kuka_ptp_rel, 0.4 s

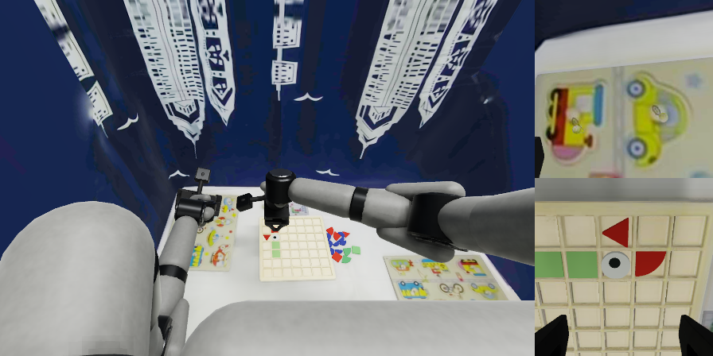R joints -35 6 -66 -79 -34 58 -66, 483 37 96, 2 1 -100, 100 3 2, 59. L joints 6 15 0 -96 -1 41 1, 581 285 69, 71 16 -69, -2 -97 -24, 89. Torso joints 708. Base. Camera 65 61 703, 70 0 -71, 0 -100 0

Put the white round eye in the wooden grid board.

R: PTP_REL {A1 -0.11, A2 0.23, A3 -0.15, A4 -0.06, A5 0.40, A6 0.15, A7 -0.32}
R: GRIP(59.6)
